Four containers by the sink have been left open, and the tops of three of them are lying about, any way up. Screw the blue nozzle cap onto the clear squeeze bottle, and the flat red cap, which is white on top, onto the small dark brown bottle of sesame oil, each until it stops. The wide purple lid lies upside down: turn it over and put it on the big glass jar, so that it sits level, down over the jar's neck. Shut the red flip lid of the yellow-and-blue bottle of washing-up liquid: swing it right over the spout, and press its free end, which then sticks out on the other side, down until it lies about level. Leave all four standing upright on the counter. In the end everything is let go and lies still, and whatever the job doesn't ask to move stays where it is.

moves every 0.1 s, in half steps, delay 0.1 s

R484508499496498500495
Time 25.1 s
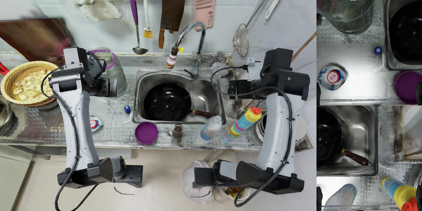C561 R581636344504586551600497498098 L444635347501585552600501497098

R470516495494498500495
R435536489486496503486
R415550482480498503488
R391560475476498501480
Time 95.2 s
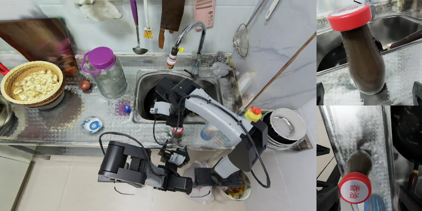C561 R511671330494600507520494598060 L522691305535514593593503464091

R369534560499534518493 L514494413464576494500
R361540562499538520493 L515508433478566509500
R361540560499540522500 L516510447486554511500
R363538560501540524500 L514514463492538510500
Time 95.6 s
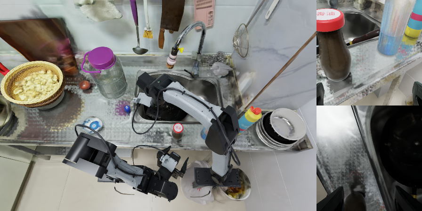C561 R488678344486598512536494593051 L522689296561524576579491439091

R365538560501540526500 L511512471494526506500
R376536554501538526500 L507508478494518502500
R388538549501534524500 L505506484494514500500
R413542536499528518500 L503504486492510498500
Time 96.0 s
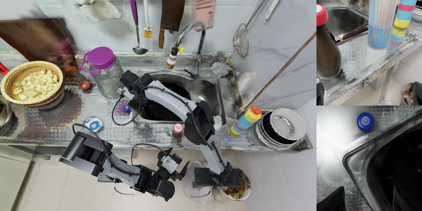C561 R467684355475595519552496585051 L523690294565526571575494434091

R431546527499520512500 L503504486492510498500
R455548516496514506500 L503502488492508496500
R464546512498508504500 L503502488492508496500
R476536505 L503502488492508496500
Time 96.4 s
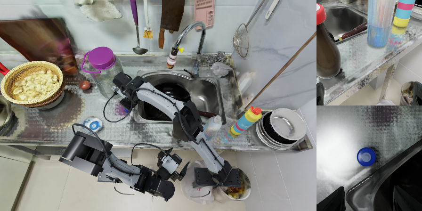C561 R458692360472594521559499580051 L523690294565526571574494434091

R482526501 L503502488492508496500
R488516497 L503502488492508496500
R490508494 L503502488492508496500
R492506494 L502502490494508496500
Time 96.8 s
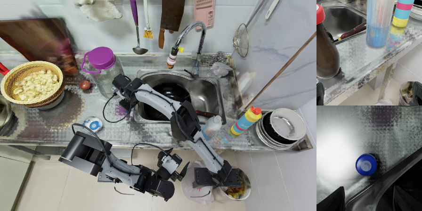C561 R457695361472594522560500580051 L524689293567527570573492433091

R492506492 L500504492496506498500
R492506492 L500504496
R492508492
R492506492
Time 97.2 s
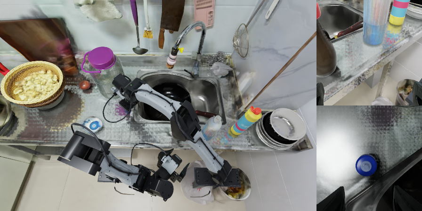C561 R457695361472594522560500580051 L524690292568528568572492431091

R492506494
R492506494
R492508492
R494510492
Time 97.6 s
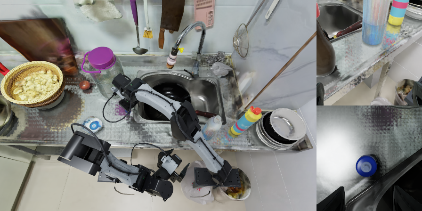C561 R457694361472593522560500580051 L524690292569528567572491431091

R494510492
R494510492
R494510492
R494510492
R494510492
R494510492
R494510492
R494508492
R496506496
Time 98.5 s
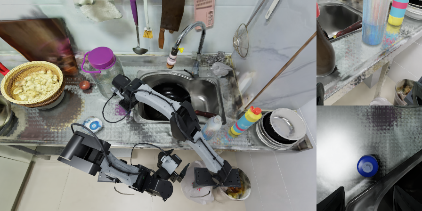C561 R456695361472594521560500580051 L524690292569528567572491431091

hold
hold
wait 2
R498506502
R496514504
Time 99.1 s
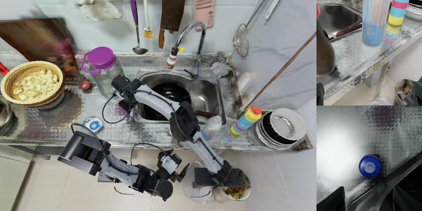C561 R456696361471593522560500580051 L524690292569528567572491431091

R492530506
R490546508
R490554508
R490554508
